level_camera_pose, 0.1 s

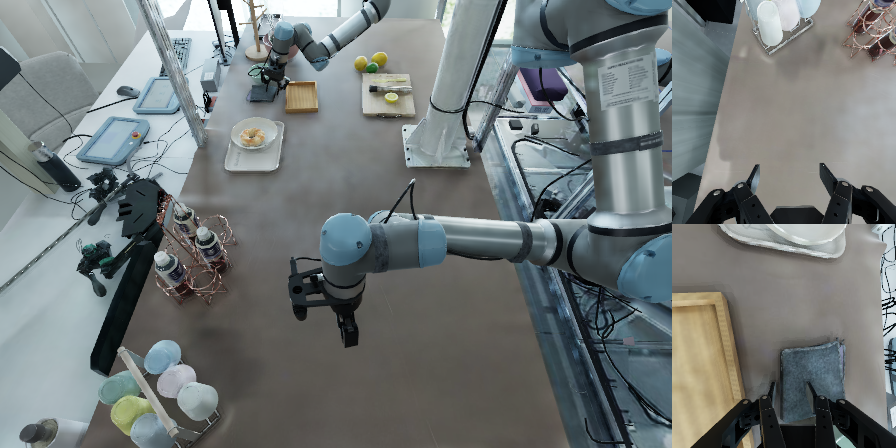R -308 981 1493, -31 95 3, -95 -31 10, 50. L 13 729 263, 0 100 -6, -21 6 98, 88. Camera 1006, 0 81 58, 100 0 0
R423745623469595503405469510050 L503682316500600494479506598088

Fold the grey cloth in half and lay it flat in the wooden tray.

R423746623469595503405469510050
